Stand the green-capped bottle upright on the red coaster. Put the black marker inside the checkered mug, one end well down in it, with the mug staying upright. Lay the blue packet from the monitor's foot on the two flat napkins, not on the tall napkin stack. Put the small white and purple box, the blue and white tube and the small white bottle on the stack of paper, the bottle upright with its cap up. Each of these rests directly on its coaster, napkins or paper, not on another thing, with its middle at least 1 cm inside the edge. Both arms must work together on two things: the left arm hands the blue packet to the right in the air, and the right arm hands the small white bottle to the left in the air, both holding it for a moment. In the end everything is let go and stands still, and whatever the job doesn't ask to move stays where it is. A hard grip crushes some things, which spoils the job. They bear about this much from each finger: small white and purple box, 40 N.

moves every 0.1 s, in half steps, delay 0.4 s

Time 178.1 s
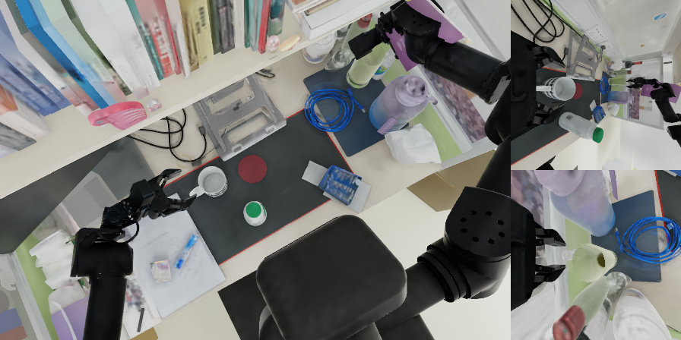C578 R599744387529595513460500592040e619661308 L456747289574547549555500417072e430695182

R502524499
R501526498
R500500500
R500500500500500500500
R501494504
R498492501
R501494502
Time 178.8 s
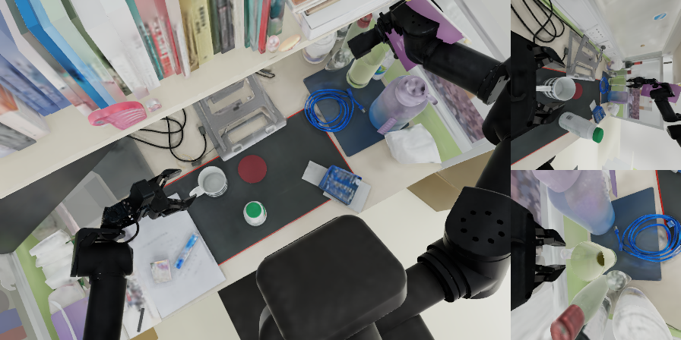C578 R599745387529595514460499592040e618662308 L456747289574547549555500417072e430695182

R501494502
R501496502
R501496502
R499496502
R498500499500500500460
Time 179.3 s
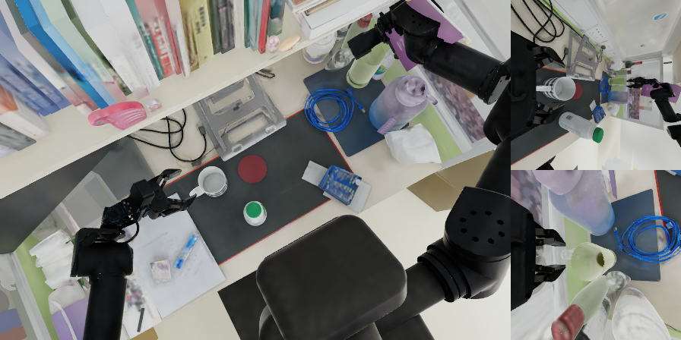C578 R599744387529595514460499592040e618661308 L456747289574547549555500417072e430695182

R494506493498500501460
R494506493498500501473
R497512495498500501493
R497516497
R499514496
R501514496
R501518498
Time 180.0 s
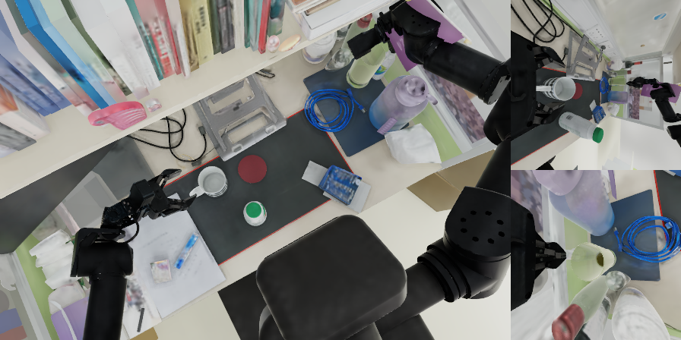C578 R598744387529595513460499592000e618661308 L456747289574547549555500417072e430695182

R499514498
R501516496
R500500500500500500500
R500500500
hold
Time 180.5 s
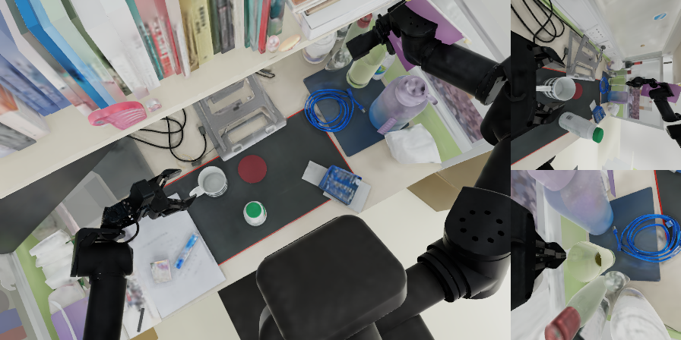C578 R598746387528595514460499592000e617662308 L456747289574547549555500417072e430695182

hold
R503500495
R504498491
R504496491497494503500
R504494493495490503500
R506494498498496501540
R500498500500500500540
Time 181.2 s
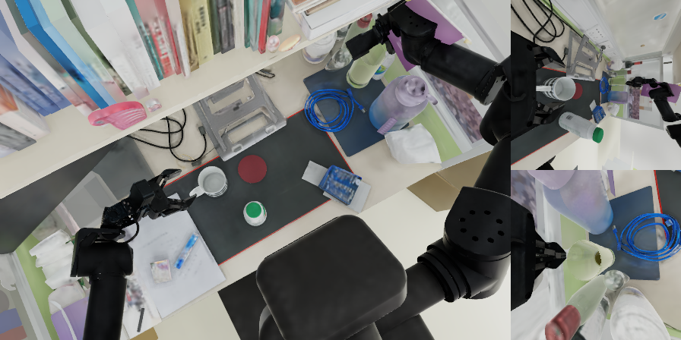C578 R598746387528595514460498592000e617662308 L456747289574547549555500417072e430695182

R498498501501500502530
R498500501501500502511
hold
hold
hold
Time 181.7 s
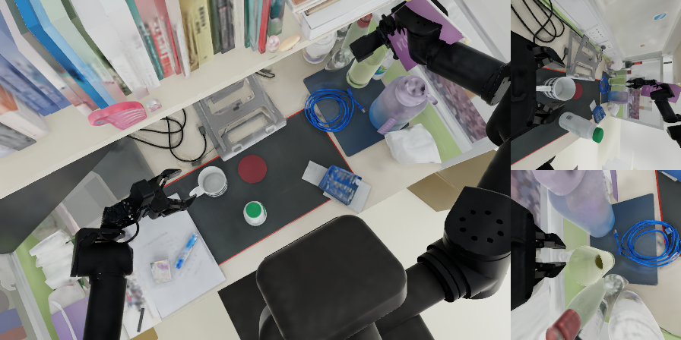C578 R599745386527596513457500590032e619661307 L456747289574547549555500417072e430695182

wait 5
R500506500
R500512500
R500514500
R499514498
R502516499
R502514499
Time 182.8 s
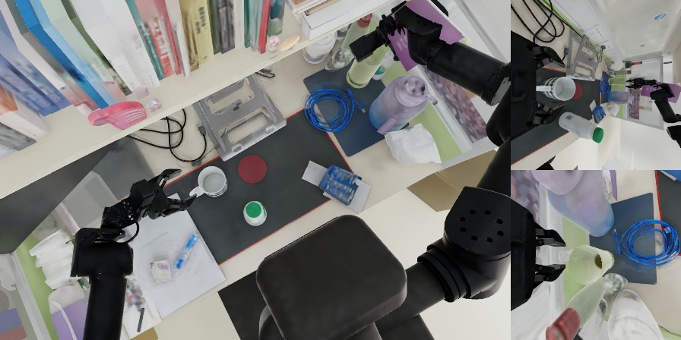C578 R599746386526596513457499590039e619662307 L456747289574547549555500417072e430695182

R502512499
R500514500498500501500
R499514498
R499508498
hold
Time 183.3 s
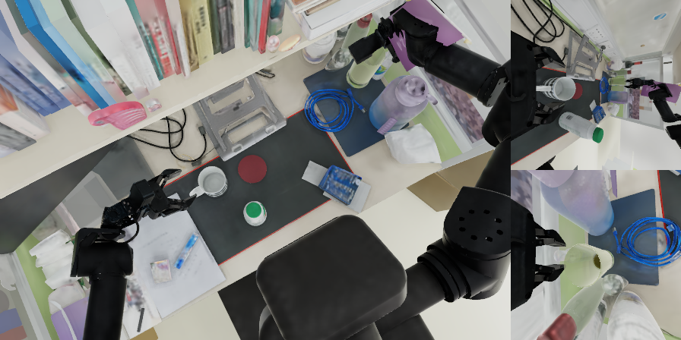C578 R599749387526596513457499590039e618663307 L456747289574547549555500417072e430695182

hold
hold
R502502499500500500461
R500500500500500500461
R500500500500500500474
R500500500500500500476
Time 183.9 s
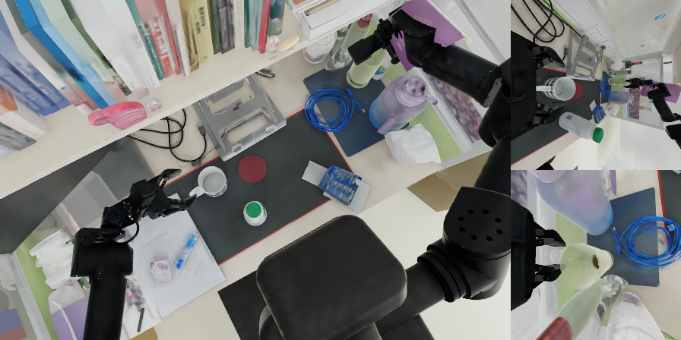C578 R599751386525596513457500590039e617664308 L456747289574547549555500417072e430695182

R500500500500500500476
R500500500500500500476
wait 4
R503492489
R506484476
R509482465
R510482458
R497478457
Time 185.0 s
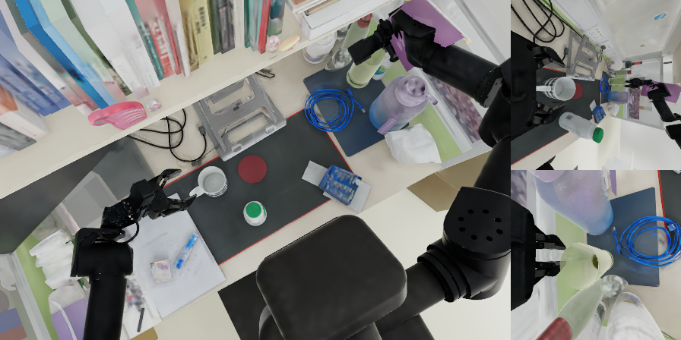C578 R599751386525596513457500590024e618663307 L456747289574547549555500417072e430695182

R488472460
R473466466
R467464467
R455468468
R446472467
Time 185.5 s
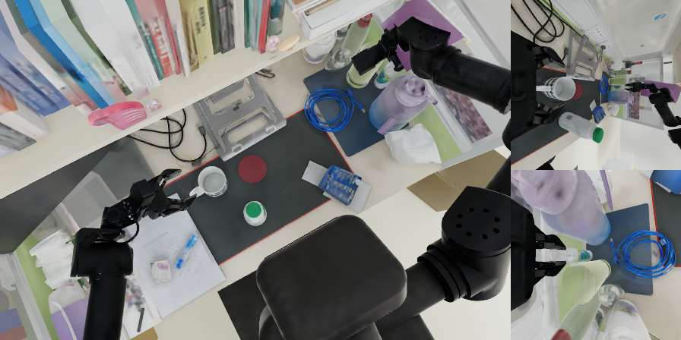C578 R599746376526596512457500590024e626660303 L456747289574547549555500417072e430695182

R438476467
R431480466
R453486479
R453488479499496504490
R447486472
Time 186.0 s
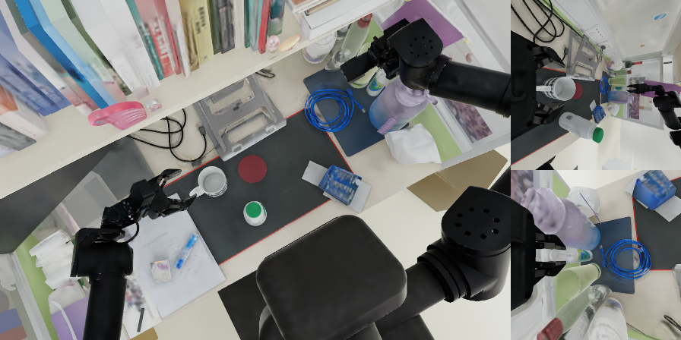C578 R590739367526596512458501591024e628658302 L456747289574547549555500417072e430695182

R441486472
R438488469500496506490
R437490465498496507490
R435490463498496507490
R457492478
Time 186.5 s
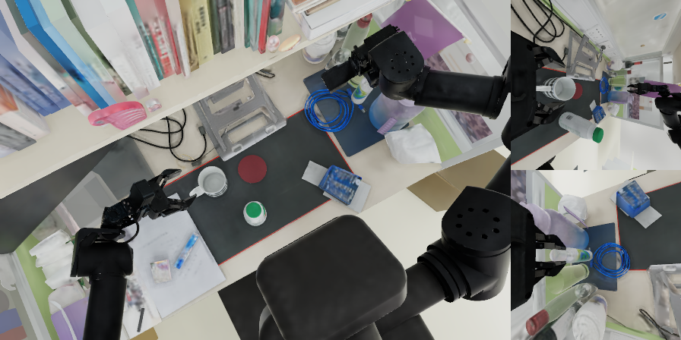C578 R577736360525596511457501590024e625660304 L456747289574547549555500417072e430695182

R457492476499496504490
R444488469499496504490
R430488462498494507490
R455492479499498504490e479494516
R457492478499498504490e477490516
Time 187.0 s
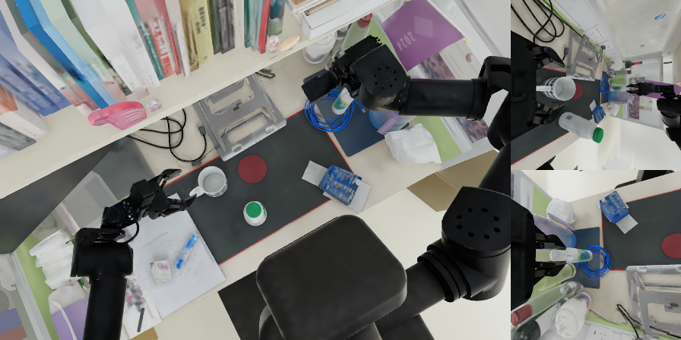C578 R564735352521597510455501589024e620663306 L456747289574547549555500417072e430695182

R445484473500496506490
R432484462498494507490
R457492476
R455492477499496504490
R447488470500498506490e462490520
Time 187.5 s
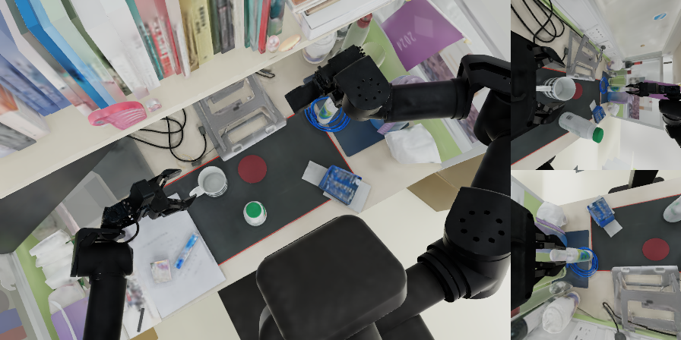C578 R552733344517598508453501588024e614664309 L456747289574547549555500417072e430695182

R432488462498496507490e452488523
R456486480
R455488479501496504490
R446490468500498506490
R434488459498496507490
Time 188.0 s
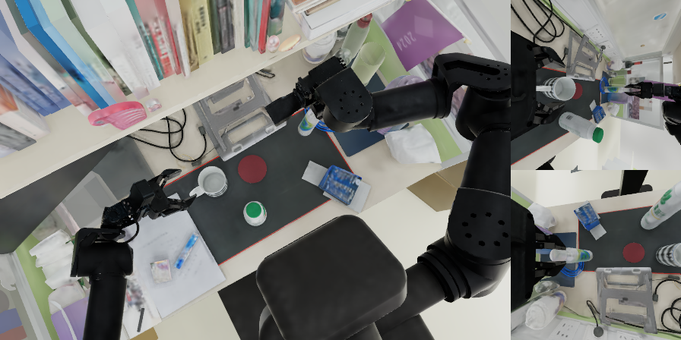C578 R539732335513599505452502587024e606666312 L456747289574547549555500417072e430695182

R459490476499496504490e466486513
R457490478499496504490e464482513
R446484475500498506490
R433486464498496507490
R459492476
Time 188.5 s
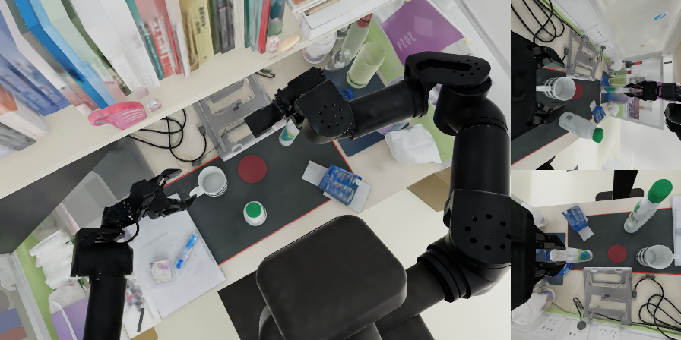C578 R526730328509600504450501586024e595666315 L456747289574547549555500417072e430695182

R457492478499496504490 L514498505499500502500
R447490470500498506490 L527496508495500505500
R434488461498496507490e439494503 L535494507496502507500
R457490476e460488504 L520496505
R460488481501498504490 L522496507499500504500
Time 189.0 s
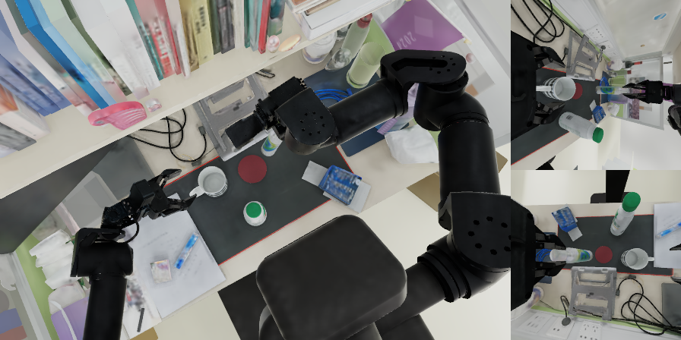C578 R515728321505600502447501585024e585665317 L456747289573547549555500417072e430695182

R457492476499500504490 L529496509495500505500
R454492473 L533492508497502505500
R461492479499498504490 L527494509499500504500
R472492487 L520496505499500504500
R479494489 L520496505499502504500
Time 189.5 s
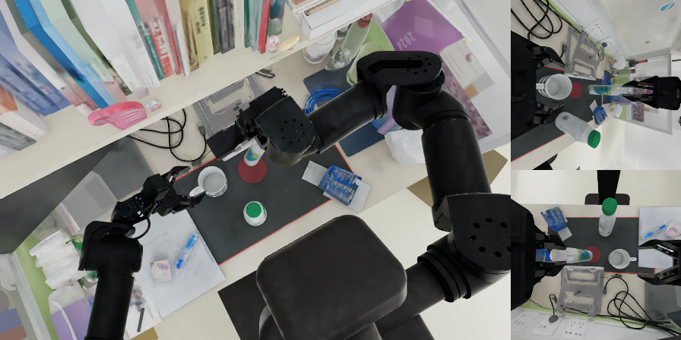C578 R503727313502600500446501584024e574665317 L462747291571552547556499417072e430695183

R481496490499500502490 L518496506497502505500
R481494490 L516496506
R486496493 L514496507
R486496493 L514498505499500502500
R488496493501500502490 L514498505
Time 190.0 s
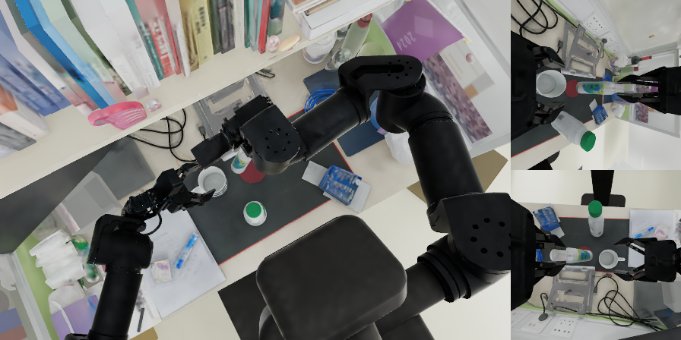C578 R496726309499600499445500584024e567666315 L468746293569556546555500417072e430695184

R486496493 L512496505
R488496495 L509498504499500502500
R494496500 L505498503
R499498502 L502496501
R499498502
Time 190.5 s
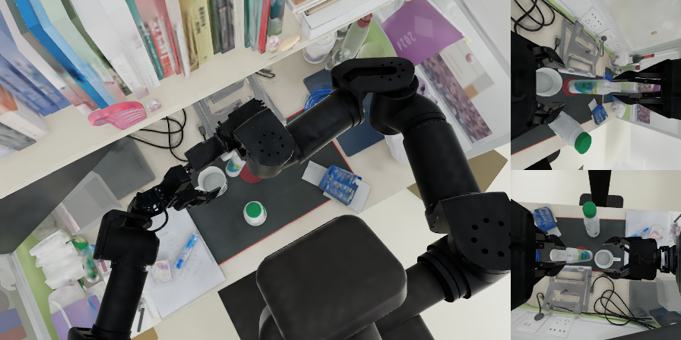C578 R492725306499600499445500583024e564666315 L471746294568558545555499417072e431696185

R499496502
R499496502
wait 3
L515504509
L530508519
L541508524
L539508521
L532508519
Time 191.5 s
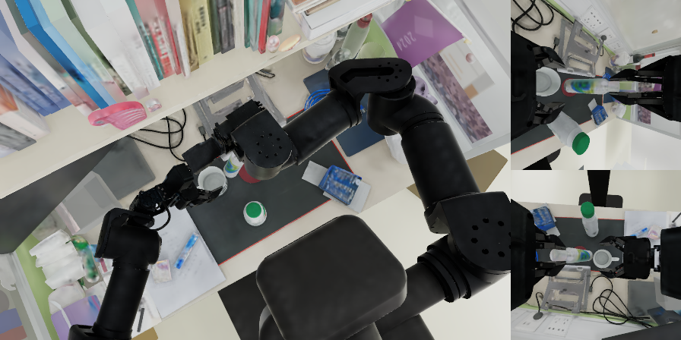C578 R491725306498600499445500583024e563666314 L473746294567559544555500417072e431696186

L525506516
L515504511
L512502507
L512504507
L515504509
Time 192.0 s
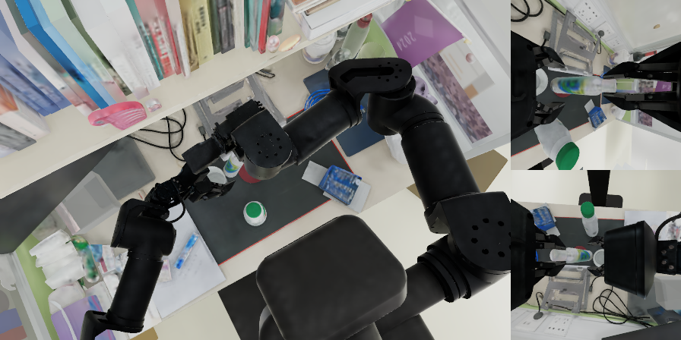C578 R491725306498600499445500583024e563666314 L481748299567559544555500417072e435699191

L513504509
L513504509
L512502507
L509502504
L505502503501500498460
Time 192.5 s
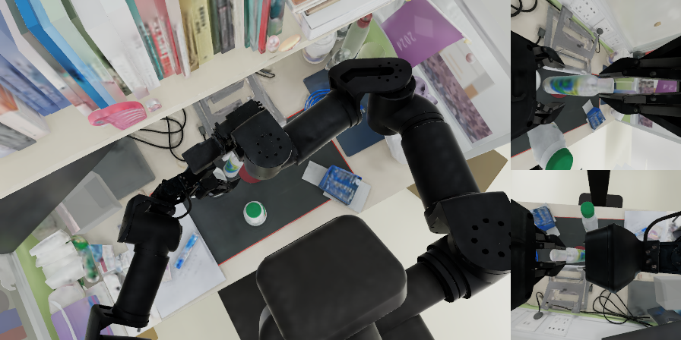C578 R491725306498600499445500583024e563666314 L484749301567559544555500417072e436701194

L502500501501500498460
L500500500500500500460
L500500500500500500460
L501500502500500500462
L500500500500500500462
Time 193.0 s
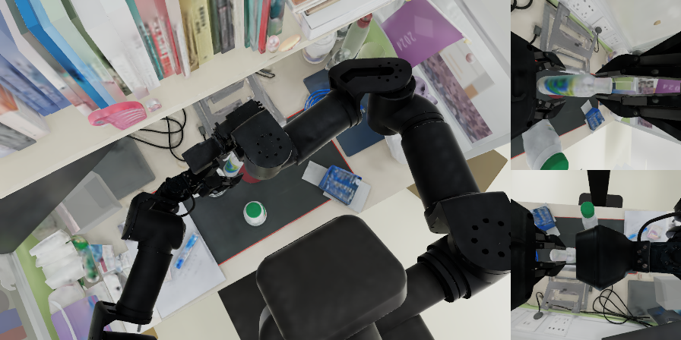C578 R491725306498600499445500583024e563666314 L486749302568559545555500417052e437701195

L500500500500500500462
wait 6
R500502500498498501526
R500500500498498501526
R502502499500500500522
R502504499500500500507
hold
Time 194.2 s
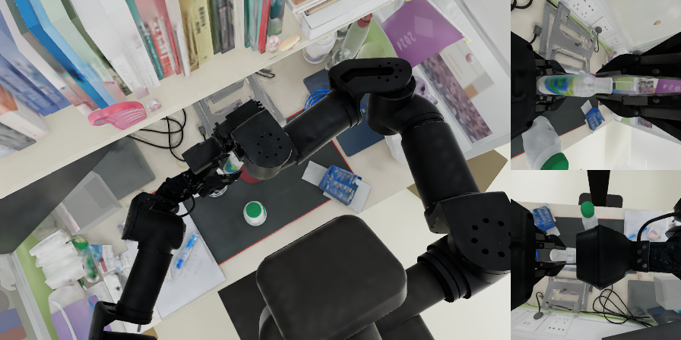C578 R491725306498600499444500583026e563666314 L486749302568559545555500417040e437701195

hold
hold
hold
hold
hold
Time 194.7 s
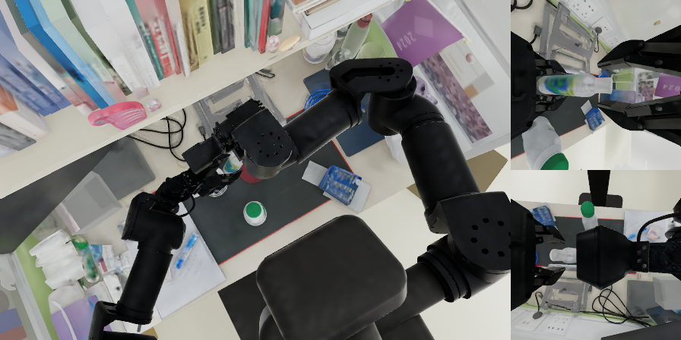C578 R491725306498600499444500583049e564667314 L486749302568559545555500417040e437701194

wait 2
R516498506495502505500 L482492488505498495490
R533498514491504513500 L462486475508496490490
R542504512490508517500 L439492464508492490490
R542510504488510518500 L434494461508490490490
R541512498488510518500 L433496457508490490490
R527510499492506510500 L458500474503494495490
R524512490492506510500 L458506474501494496490
R525512485492508517500 L446502467504494493490
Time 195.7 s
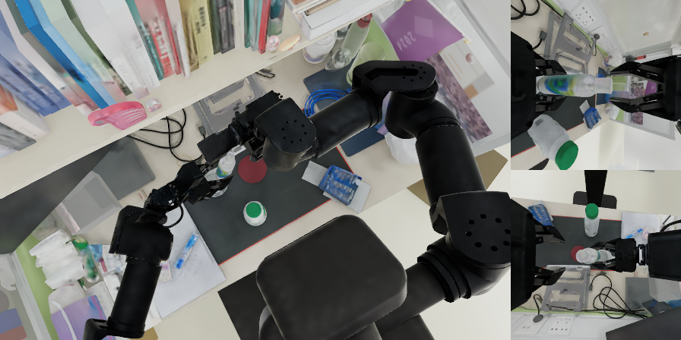C578 R496724308487599494447498585049e575671314 L479746298570550550558501418040e435700187

R533518483489510520500 L429510458505490495490
R524516488490506511500 L456508474503494497490
R523518486492506510500 L459508471501494498490
R523516484492508517500 L446504467505492495490
R532520479489510520500 L431512458503490495490e506494467
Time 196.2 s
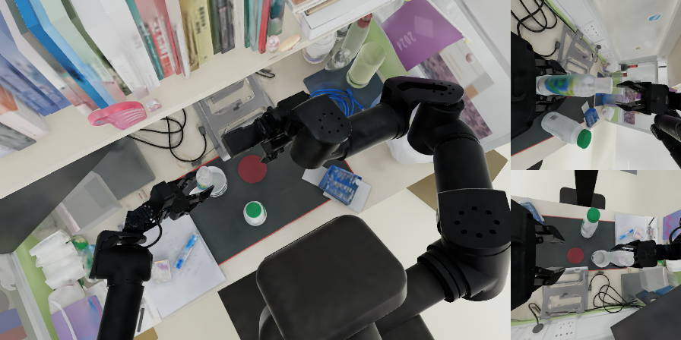C578 R503726307472596489453496588050e591681308 L466746290571543557562500422040e433696177

R523516484490506511500 L458510474501494498490e509500479
R525518483490506511500 L460512475503492497490
R523516484492508517500 L451518469505492495490
R534522481490510517500 L438530460503490495490
R523518484492506510500e537520445 L461516477501494498490
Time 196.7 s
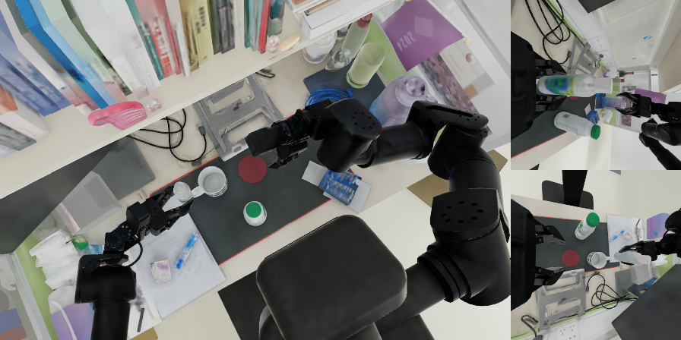C578 R508729305459590485459496591049e605690297 L454747282569538562567500426040e433694170

R525518485492506510500e534518441 L475532484501494498490
R522516482490508517500 L474550486503494497490
R532522481488512518500 L468566481501492498490
R523518486492506508500 L481536490
R523518486492506508500 L489534497
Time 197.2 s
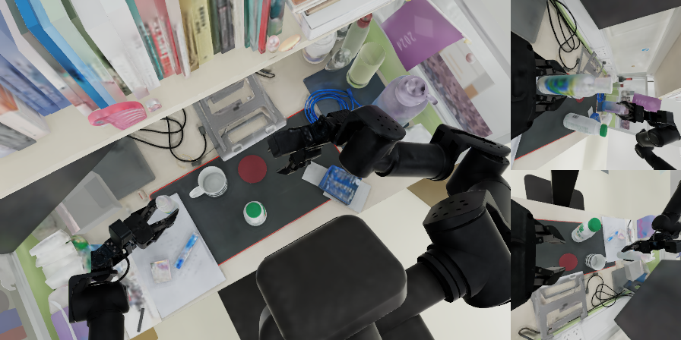C578 R513732302446583483464496593050e616694283 L443752275566533567571500430040e435695168

R519514487491506515500 L491538498500498500490
R526520487491508513500 L493542498
R522518488492508508500 L493534498502498499490
R516514490493506506500 L494522500
R513510493495504505500 L496518501
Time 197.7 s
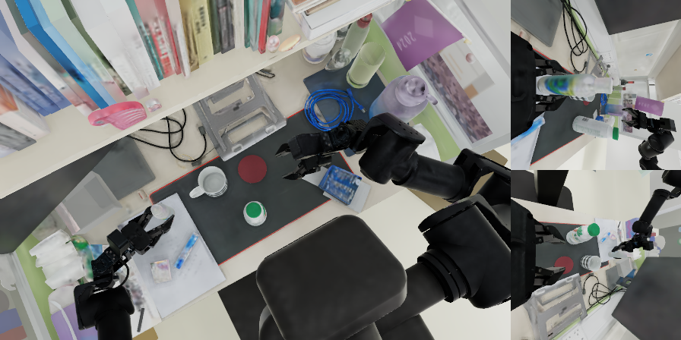C578 R517734299434573482470497595049e625696269 L438764272564531570574500433040e439700174

R511508495495504505500 L497516503
R509508496497502505500 L499516502
R507508496497502503500 L499512502
R507508496497504503500 L501512502
R508506498497504505500 L501512502
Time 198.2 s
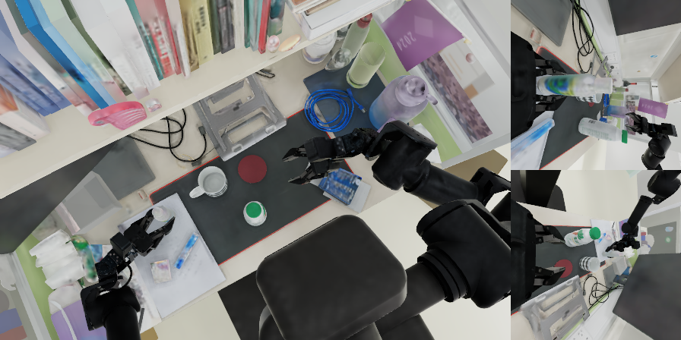C578 R521737296428566481474499597050e630695259 L437771271563531571575500434040e442704181

R507508496 L501512502
R506506498 L499506502
hold
hold
hold
